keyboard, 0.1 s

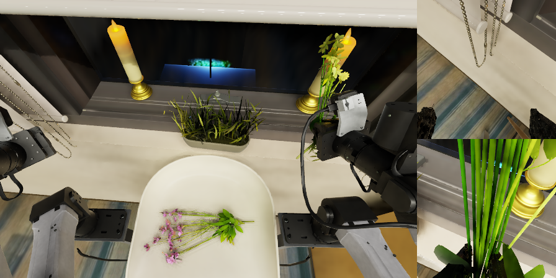R 256 381 280, -17 50 85, 96 -11 26, 15. L -421 390 221, -39 72 57, 83 0 56, 74. Camera 573, -1 84 54, 100 1 0

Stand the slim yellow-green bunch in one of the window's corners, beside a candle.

R> d7 r5 w5 i2 e2 x4
